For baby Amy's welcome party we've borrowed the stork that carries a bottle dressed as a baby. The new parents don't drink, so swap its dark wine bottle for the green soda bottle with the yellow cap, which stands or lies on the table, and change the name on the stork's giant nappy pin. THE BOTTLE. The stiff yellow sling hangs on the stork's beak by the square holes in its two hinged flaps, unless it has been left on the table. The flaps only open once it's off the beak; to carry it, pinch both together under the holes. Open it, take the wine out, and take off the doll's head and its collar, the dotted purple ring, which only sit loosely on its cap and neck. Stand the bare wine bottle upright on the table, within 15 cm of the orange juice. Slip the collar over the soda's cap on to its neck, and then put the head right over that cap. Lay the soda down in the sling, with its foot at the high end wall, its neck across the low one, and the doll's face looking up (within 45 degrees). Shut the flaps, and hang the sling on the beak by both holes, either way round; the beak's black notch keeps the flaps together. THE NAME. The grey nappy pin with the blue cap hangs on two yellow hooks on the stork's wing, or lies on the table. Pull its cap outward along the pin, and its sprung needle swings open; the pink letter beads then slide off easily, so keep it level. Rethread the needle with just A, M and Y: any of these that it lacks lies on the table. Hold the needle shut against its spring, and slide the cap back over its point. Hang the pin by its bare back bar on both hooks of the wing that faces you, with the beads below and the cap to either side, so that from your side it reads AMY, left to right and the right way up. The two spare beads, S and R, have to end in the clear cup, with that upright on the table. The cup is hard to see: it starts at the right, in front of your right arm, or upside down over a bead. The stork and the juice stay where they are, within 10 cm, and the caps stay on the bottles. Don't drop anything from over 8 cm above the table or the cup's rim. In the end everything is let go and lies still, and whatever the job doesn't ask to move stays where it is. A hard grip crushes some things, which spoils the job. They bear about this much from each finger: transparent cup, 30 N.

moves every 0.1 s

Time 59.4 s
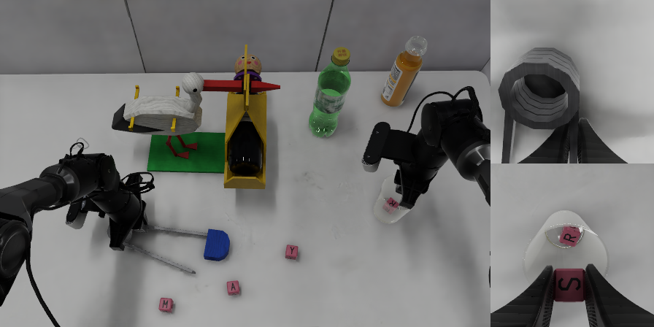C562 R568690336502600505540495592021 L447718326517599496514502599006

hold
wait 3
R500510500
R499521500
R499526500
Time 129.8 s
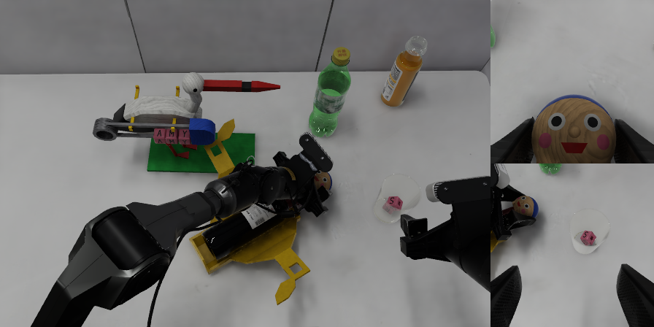C562 R564657308492576564599499514070 L536713347558574534552499415055

L514465505
L501441495
R490502508495503507500 L480439486
R481505516490507513500 L466444483
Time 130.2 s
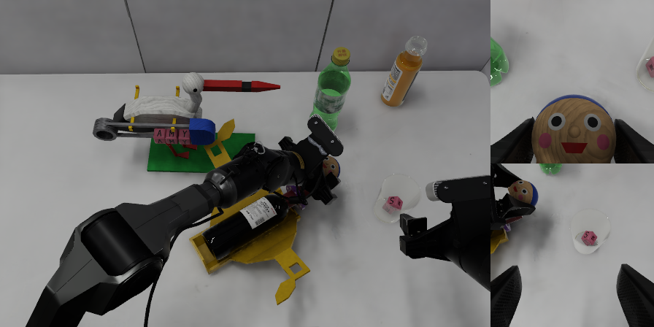C562 R563658309490577563599502513070 L536697346557575534552499415055

R464511527482514521500 L449458478
R451519534475519527500 L438469477
R444527534471523527500 L432470479
R441532531469525525500 L431467480
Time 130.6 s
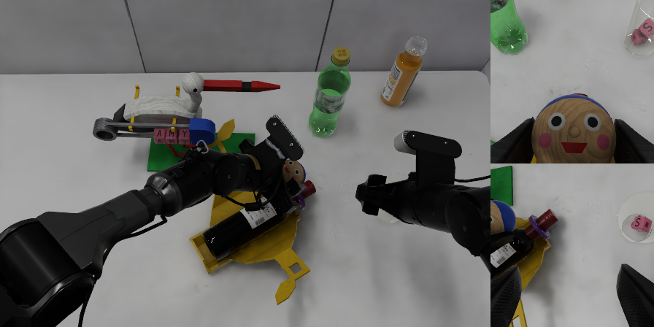C562 R547665320479587544595529488070 L516686338557576533551499414055

R441537525468526521507 L431466479
R441540521468526518507 L431467477502499499490
R443544515469525515508 L431469475
R443546511469525512505 L431472473
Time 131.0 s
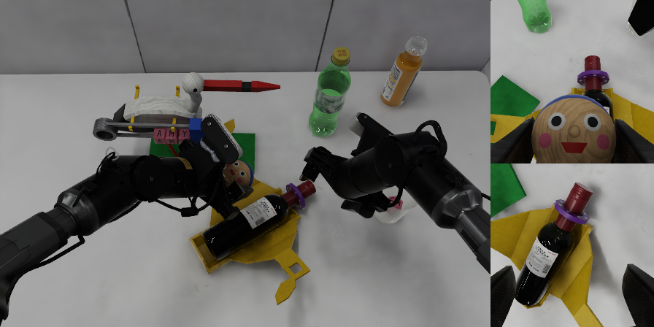C562 R528679328471593521579536451079 L493674331557574535552500415055

R445549505469525509506 L431478473
R446551502469525507500 L430484473
R455545497473521504500 L428493472
R463539495477518502500 L427499472
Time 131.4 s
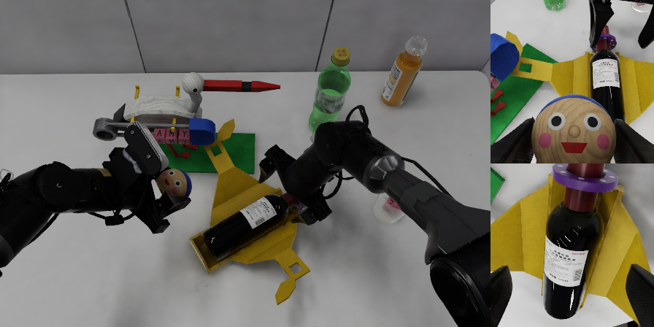C562 R513694330467594503562524425084 L471668324557574536553501415055

R475527494483512501500 L438503475
R483518494487509500500 L449504478
R491509495492504500500 L466503483499502499490
R495504496495502500500 L478502487
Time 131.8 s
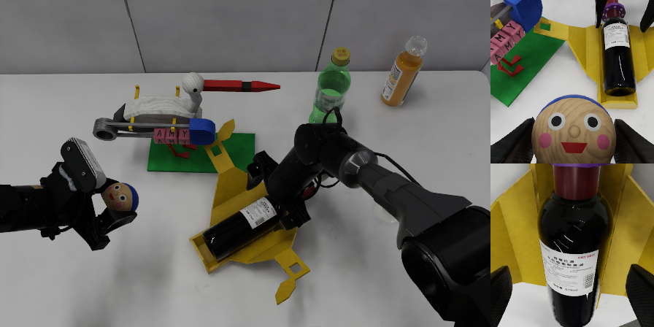C562 R506701329467594494552513416084 L450668318556575536553501416055

R498501497497501500500 L491502491
R498501497 L497502494
R499501497 L501501495
R499501497 L502500496
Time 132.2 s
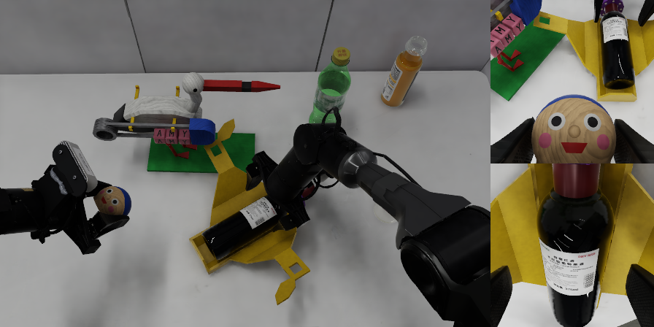C562 R506701329467594493552512415084 L448669317556575535552501415055

R499500498 L502501496
L502501497
L502500497
L502500498
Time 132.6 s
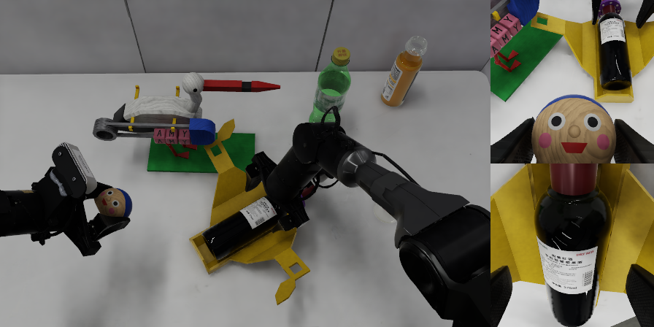C562 R506701328467594492552511415084 L448669317557574535553500415055

hold
hold
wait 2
R498507498499499500500
R496513496
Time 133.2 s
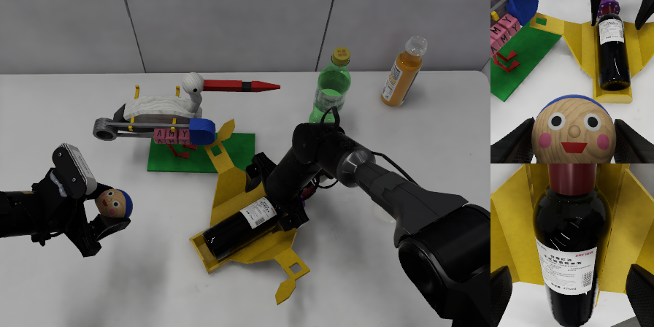C562 R506702328467594491552510415084 L448669316557574535553499415055

R493520496
R492524497
R493523498
R494521498
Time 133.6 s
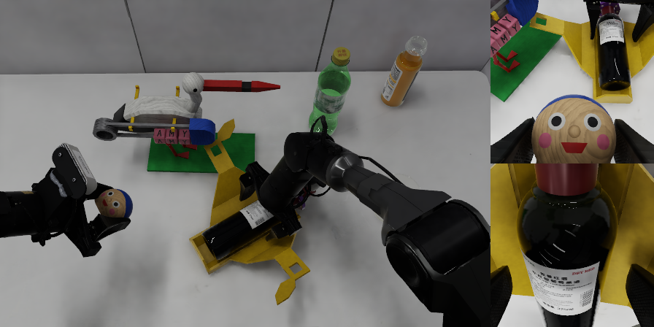C562 R503708326467594489552508415084 L448669316557574535553499415055

R496515499
R498512500
R500508500
R501505500
